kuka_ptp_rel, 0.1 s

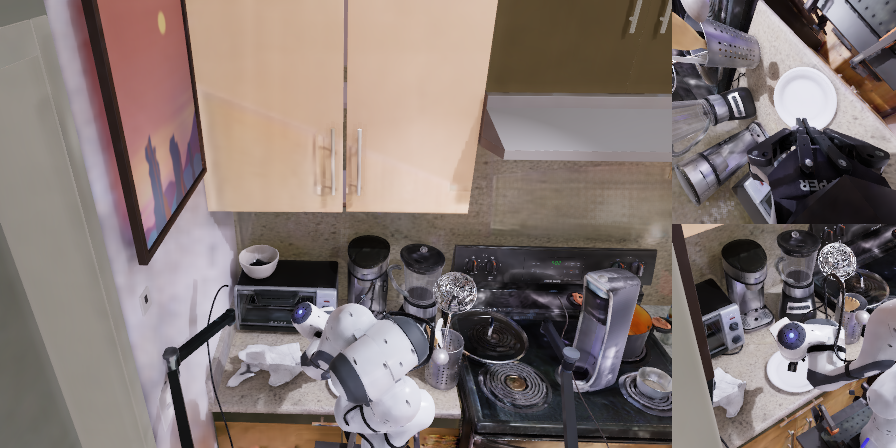R joints 7 -35 30 -169 -26 144 9, 339 119 176, 41 -36 -84, -58 61 -54, 0. Camera -934 46 1397, 87 7 -49, 8 -100 0

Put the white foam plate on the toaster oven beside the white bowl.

PTP_REL {A1 -1.03, A2 1.18, A3 1.28, A4 -0.04, A5 -1.16, A6 0.70, A7 1.40}
GRIP(0.3)
